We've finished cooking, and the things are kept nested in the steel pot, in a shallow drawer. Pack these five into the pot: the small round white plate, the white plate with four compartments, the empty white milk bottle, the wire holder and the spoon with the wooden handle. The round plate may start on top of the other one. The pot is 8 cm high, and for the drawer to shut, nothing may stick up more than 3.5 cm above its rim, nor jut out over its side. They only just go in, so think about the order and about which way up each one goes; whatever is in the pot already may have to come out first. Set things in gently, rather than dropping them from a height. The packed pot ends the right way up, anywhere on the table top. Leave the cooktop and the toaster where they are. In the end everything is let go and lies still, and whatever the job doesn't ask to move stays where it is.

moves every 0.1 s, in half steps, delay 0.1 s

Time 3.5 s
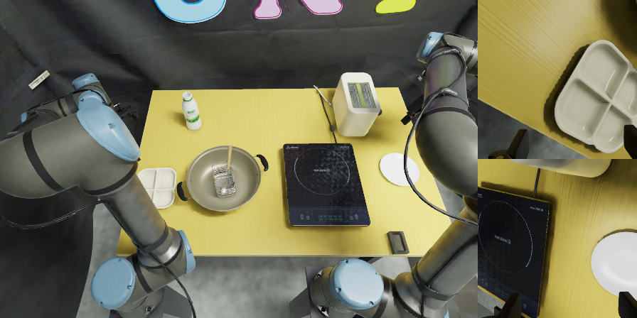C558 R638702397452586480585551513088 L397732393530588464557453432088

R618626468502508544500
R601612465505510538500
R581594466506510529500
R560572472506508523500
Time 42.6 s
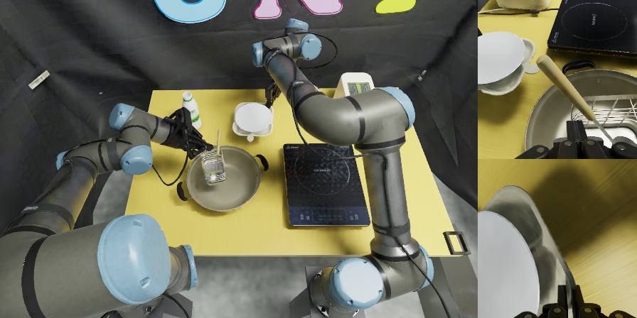C558 R522727449469587461554550568008 L470706387569571514520500402003

R490488481 L483482505498496502498
R490488478 L479482506496494503498
R486486470500502500493 L473480507497492505498
R490490479 L479486506498494502498
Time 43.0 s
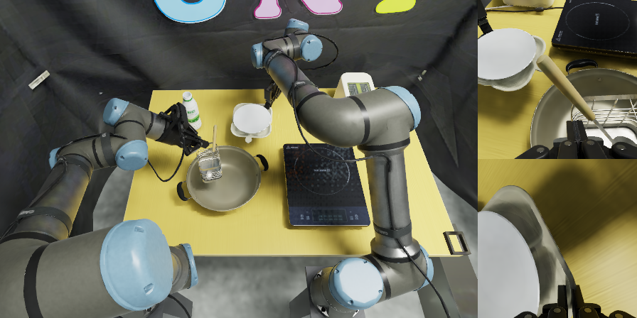C558 R521725445468587461554550567008 L466702388568572515523499403003

R488492478 L477490506497490505498
R489494476500502500493 L473492507493486505498
R486494468 L467492508491482508498
R490496478500504500493 L477496506493486507498
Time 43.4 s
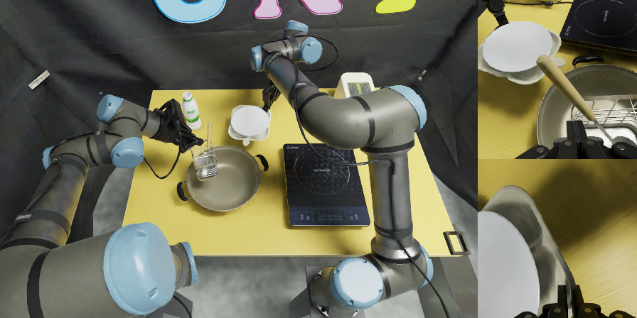C558 R519723441468586461555550567008 L462701389565574517529496404003

R488498478 L475496507493486507498
R487498476500504500493 L473496507493486507498
R486498470 L467494508491482508498
R490498478 L474498505493486507498
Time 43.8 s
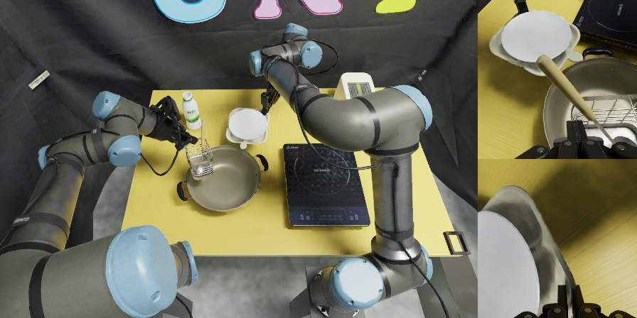C558 R517723436467586462556550565008 L457700390560578519538494408003

R490500478500504500493 L475496507493486507498
R487500476 L471498508493484507498
R486500468 L465494511494480509498
R488498478500502500493 L473496507495486507498
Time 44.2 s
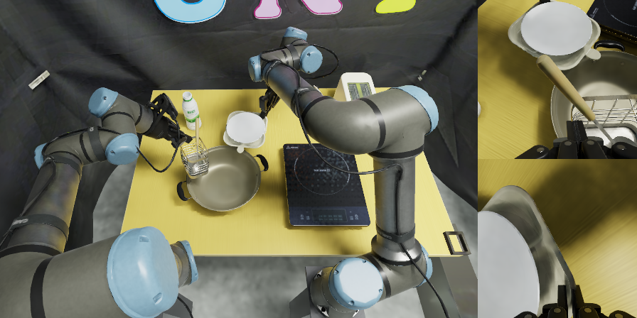C558 R516723432466586463558550564008 L452699391554582521548491413003

R490500478 L475496507493486507498
R487500476500504500493 L472498505491484508498
R486500468500504500493 L467498508492480510498
R489498476 L475498507495486507498
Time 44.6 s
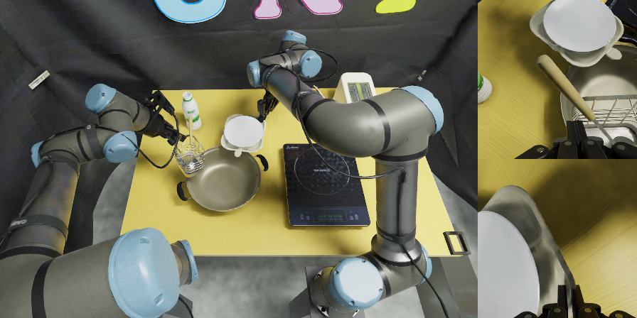C558 R514723427466586463559550563008 L447699392547585523557490418003

R490500478500504500493 L475496507495486507498
R487500476 L471496508493484507498
R486500470500504500493 L465494509491482508498
R490498478 L475496507493486505498
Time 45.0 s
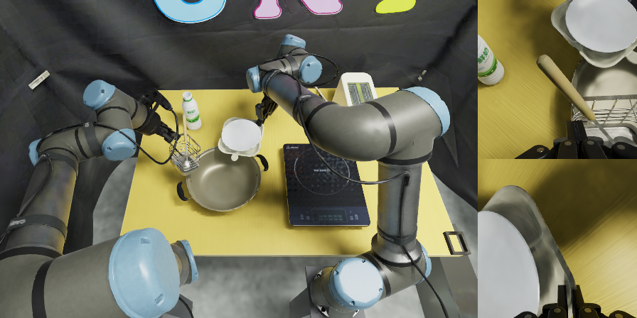C558 R512723423465586464560550562008 L442698393541588524565490425003

R490500478502504500493 L474498505493486505498
R487500474 L472498505491484508498
R486500468500504500493 L467496508492482510498
R490500478 L475498507493486507498
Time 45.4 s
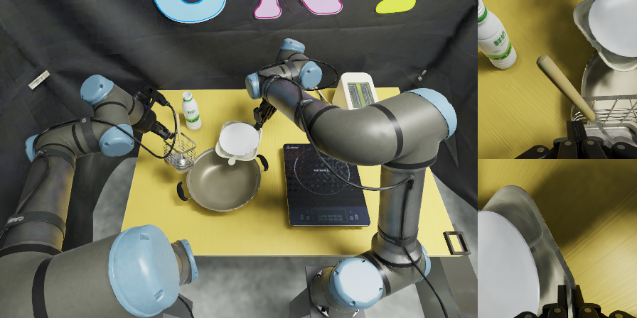C558 R510723418464587465562550561008 L437698394535591523572489432003

R490500478 L475498507493486507498
R487500476500502500493 L473498507491484508498
R486500468500504500493 L467496508491480508498
R488500478 L476498504493486505498
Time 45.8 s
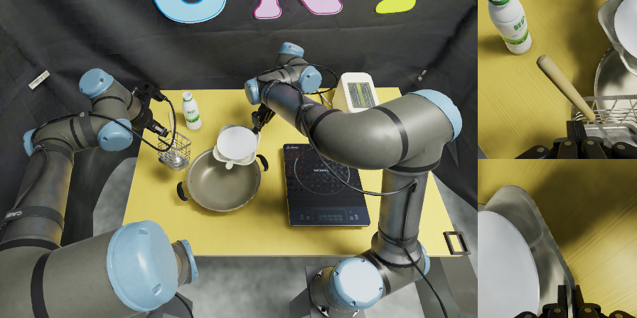C558 R508723413464586465563550560008 L432697395529593522579490440003

R489500476500504500493 L474498505493486507498
R487498476 L473498507491486508498
R486500468500504500493 L467498508492482510498
R490498478 L477498506493486507498
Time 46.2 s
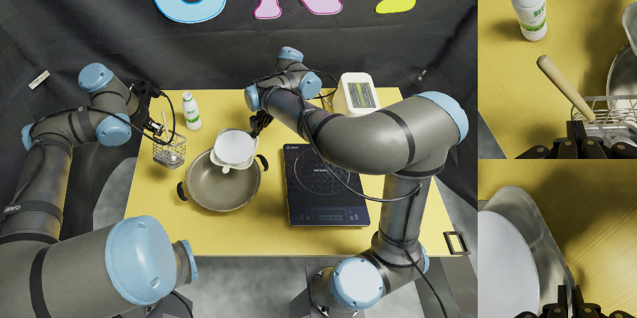C558 R506723409463586466564550558008 L427697396522595520585491448003

R489500476500504500493 L474498505493486507498
R489500476 L473496507493484507498
R486500468500504500493 L467496508491480508498
R490500478 L474498505493484507498
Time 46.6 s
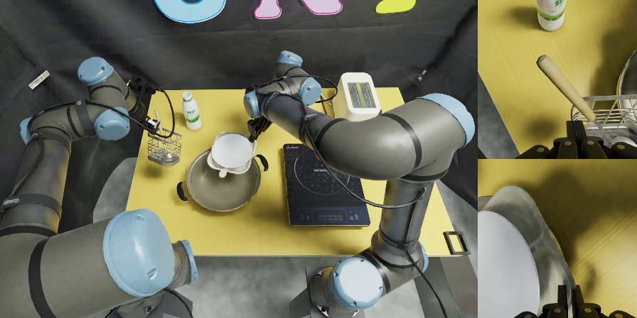C558 R504723404462586467565550557008 L422696397516597518590493457003

R490500478500504500493 L474498505493486505498
R487500476 L472498505493486507498
R486500468500504500493 L467496508491482508498
R487500476 L475498507493486507498
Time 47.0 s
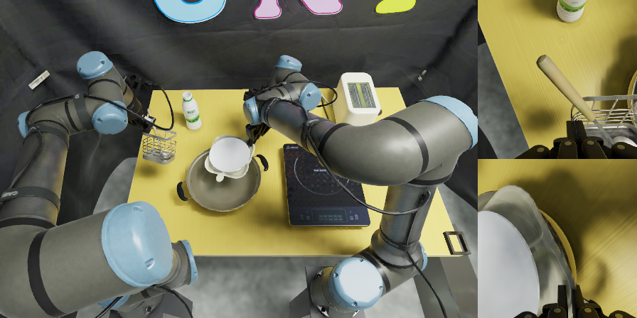C558 R503723400462586467566550555008 L417695398510598514594495467003

R490500478502504500493 L477498506493486507498
R490500478 L474498505493486507498
R489500472500504500493 L471496506491484508498
R490500478 L474498505493486507498
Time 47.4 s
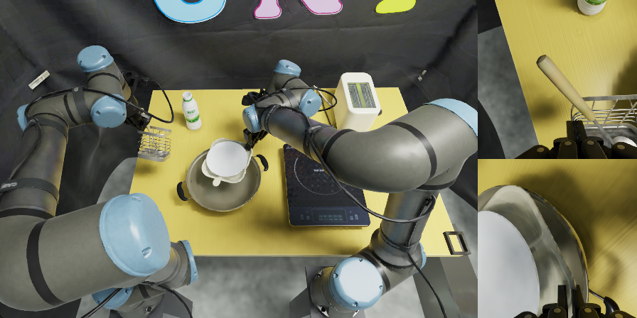C558 R501723395461587469567550554008 L412695399504599511597498476003

R490500479 L485500505497490505498
R490500481500502500493 L494500503
R490500481
R491498483
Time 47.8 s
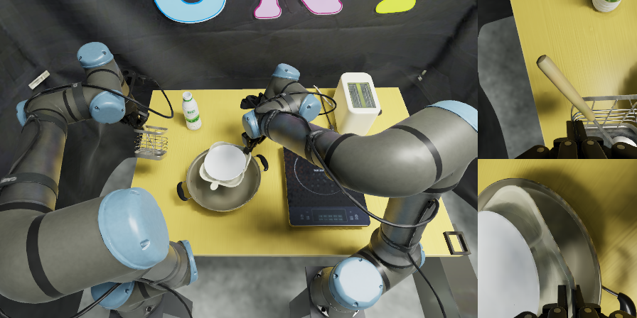C558 R499723391460586469568550553008 L409695400501600509598500481003

R493500485500502500493
R493500485
R494500489
R494500491
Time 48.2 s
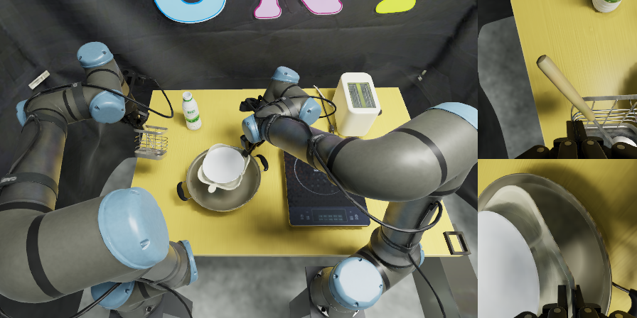C558 R498723389460586469569550552008 L409695400501600509598500481003

R496500491
R496500491500502500493
R494500491
R495500493
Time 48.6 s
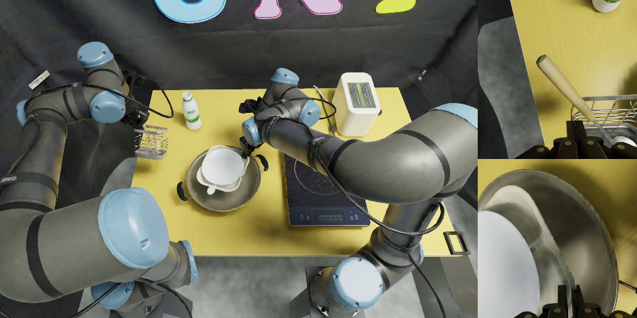C558 R498723387460586470569550552008 L409695400501600509598500481003

R495500493
R497500494
R497500494
R497500494
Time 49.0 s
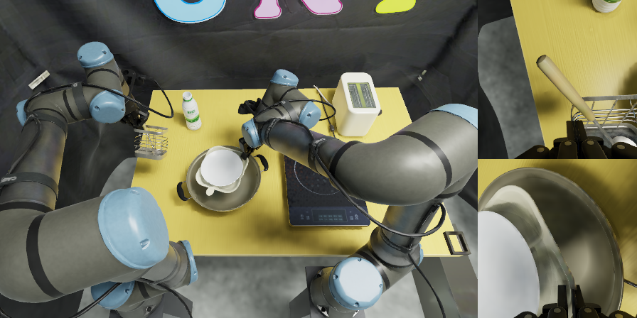C558 R497723386460586470569550552008 L409695400501600509598500481003

R497500494502502500493
R497500494
R497500494
R497500494
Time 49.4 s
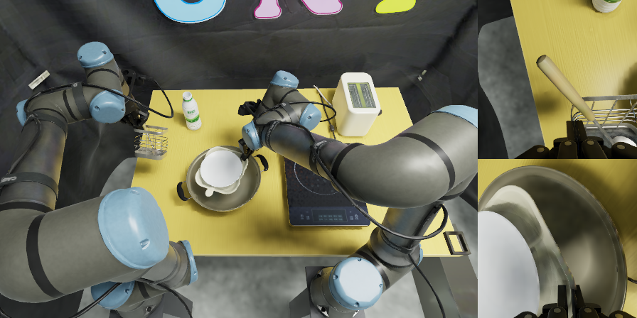C558 R497723385460587471570550551008 L409695400501600509598500481003

R497500494
R497500494
R495500495
R497500496
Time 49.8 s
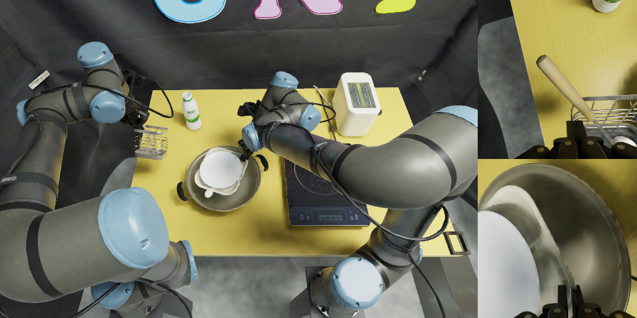C558 R496723384460587471570550551008 L409695400501600509598500481003

hold
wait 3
R498514498503502495493
R498526498506502491493
R498528498506500491493
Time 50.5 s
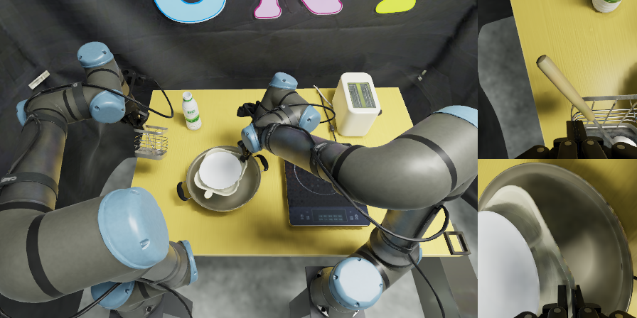C558 R496724383461588472571548551008 L409695400501600509598500481003

R500526500506500491493
R500530498506500489493
R500532498508500488493
R500528498506500489493
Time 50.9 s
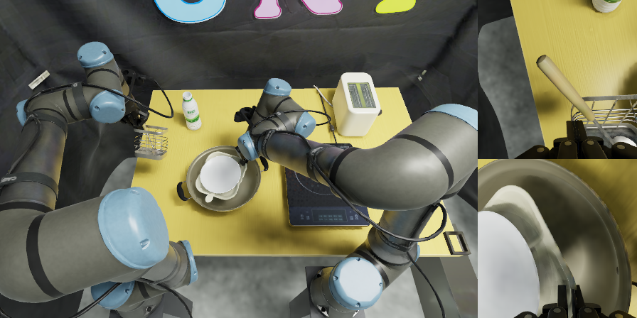C558 R496729383467591476574541553008 L409695400501600509598500481003

R500526498506500491493
R498526498506500491493
R498524498507500493493
R500520500504500491493
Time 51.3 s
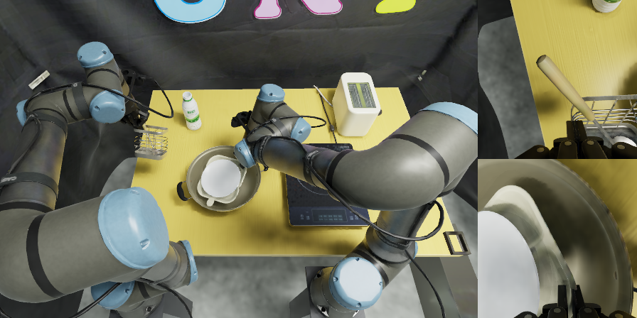C558 R496733383472594480576534555008 L409695400501600509598500481003

R502518500504500491493
R502518500506500491493
R500514500507500493493
R500514500507500493493
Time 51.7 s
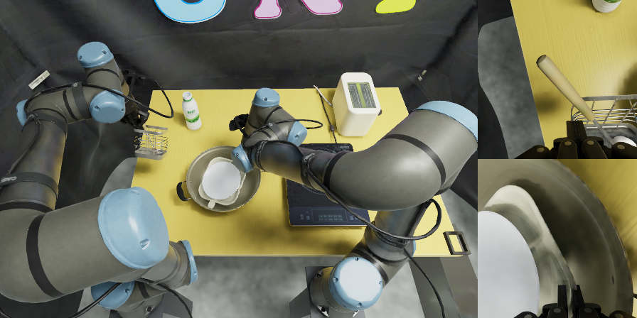C558 R496736383477596484578528556008 L409695400501600509598500481003

R500510502504500491493
R500512500506500491493
R502510500504500491492
R500508500503500495492
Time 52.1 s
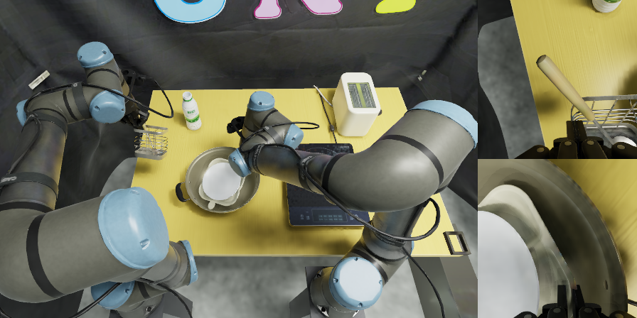C558 R496738383482598487579522557008 L409695400501600509598500481003

R502506502503500495492
R502508502505500493492
R502510502506500491492
R500508500505500493492
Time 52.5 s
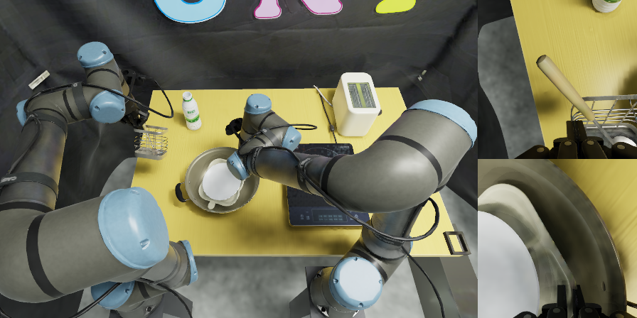C558 R496739383486598490580518558009 L409695400501600509598500481003

R500506500503500495492
R502506500503500495492
R502506502505500493492
R502508502506500491492
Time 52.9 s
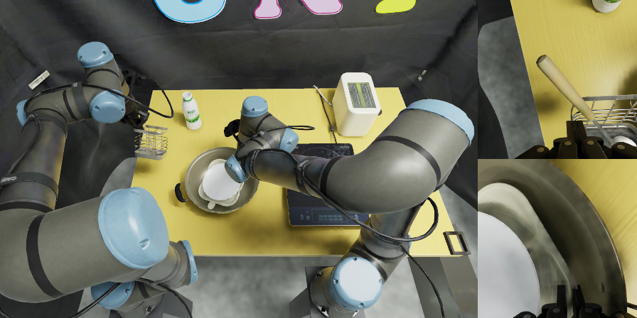C558 R496740383489599492580513558009 L409695400501600509598500481003

R502506502506500491491
R502506500503500493491
R502504500503500495491
R502506500503500493491
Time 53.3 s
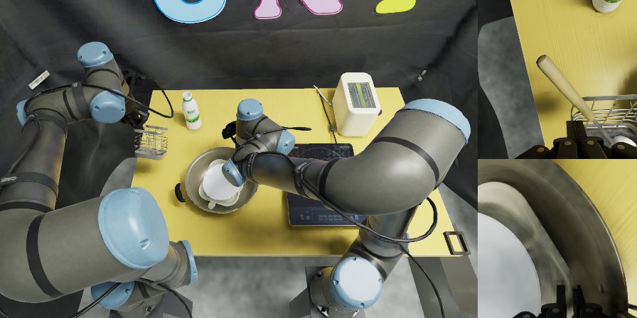C558 R497741384494600495581508558010 L409695400501600509598500481003

R502508502505500493491
R502508502505500493490
R500506502505500495490
R500504500
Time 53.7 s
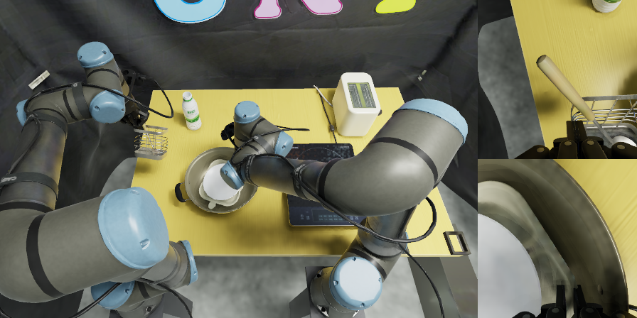C558 R497742384497600498581503559010 L409695400501600509598500481003

hold
hold
hold
R500502498500500498514
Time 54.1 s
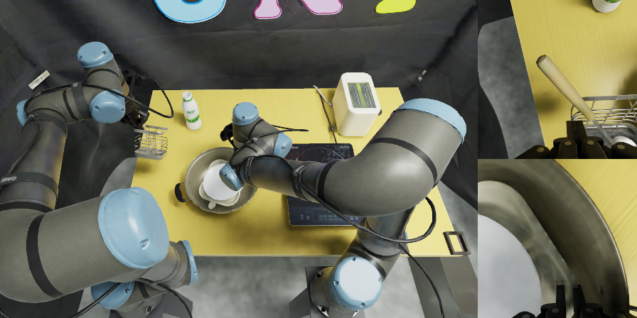C558 R497742384498600499581502559010 L409695400501600509598500481003

R500502498500500498507
R500502500500500498507
hold
hold
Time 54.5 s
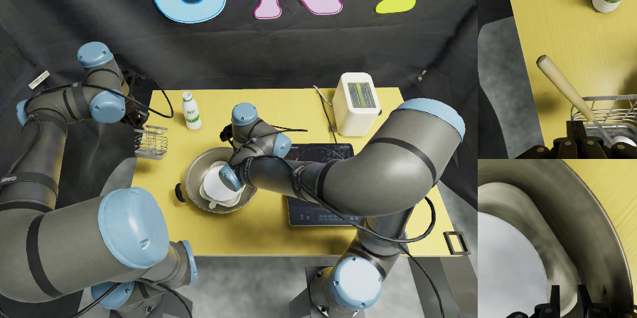C558 R497742384499600499581501559018 L409695400501600509598500481003

hold
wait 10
R496482501498500502500
R488434500497500505500
R479374498495500507500
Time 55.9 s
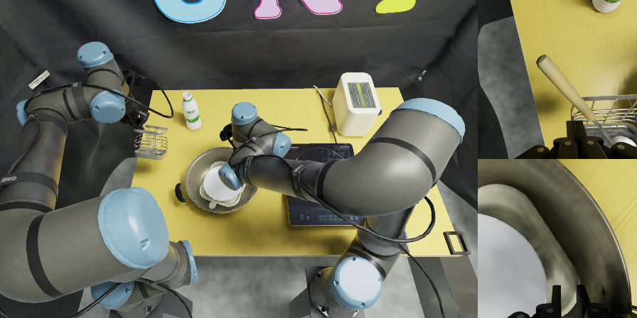C558 R497741384499600498581502559017 L409695400501600509598500481003

R480334492496500509500
R489336484496500509500
R497378482497500507500
R498440490
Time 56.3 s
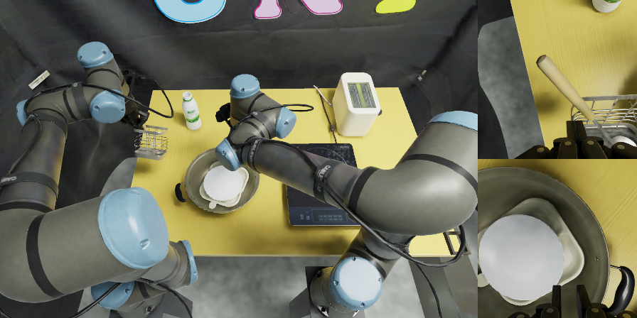C558 R494714382494600496581507558017 L409695400501600509598500481003

R499484496
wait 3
R513494506498502500500
R553482521500512500500
R611466540500524500500
